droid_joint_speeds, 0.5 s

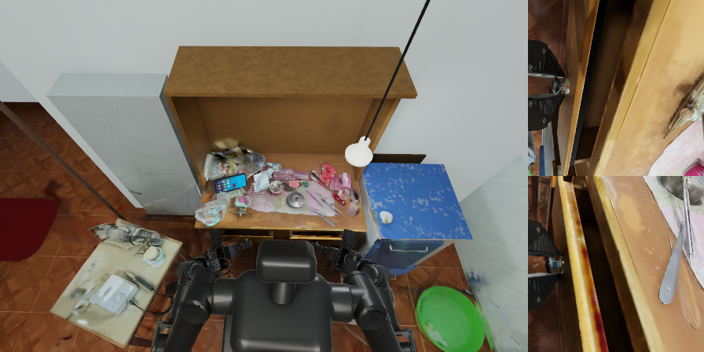R joints 34 -24 -16 -132 -79 58 -17, 312 -182 -73, 50 49 -71, 0 -82 -57, 20. L joints 32 23 13 -132 77 59 19, 314 147 -72, 50 -50 -71, 0 -82 57, 20. Camera -128 31 1230, 54 3 -84, 3 -100 -2

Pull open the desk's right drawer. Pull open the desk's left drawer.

[0.54, 0.08, -0.09, -0.28, 0.28, -0.19, 0.30, 0.95, 0.54, -0.04, 0.06, -0.27, -0.28, -0.22, -0.29, 0.95]
